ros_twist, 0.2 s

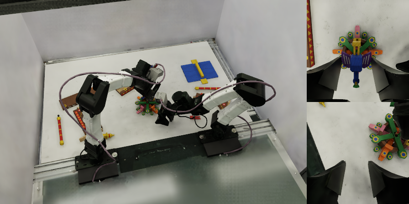R 139 -29 72, 38 78 -50, 90 -44 0, 50. L 277 -5 100, 32 -48 -81, -84 -55 -1, 65. Camera -595 162 1148, 61 -14 -78, -22 -98 0

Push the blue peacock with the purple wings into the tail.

right_twist: {linear: {x: 0.000, y: 0.000, z: 0.000}, angular: {x: 0.00, y: 0.00, z: 0.00}}
right_gripper: {position: 0.050}
left_twist: {linear: {x: 0.003, y: -0.004, z: -0.021}, angular: {x: 0.00, y: 0.00, z: 0.00}}
left_gripper: {position: 0.024}
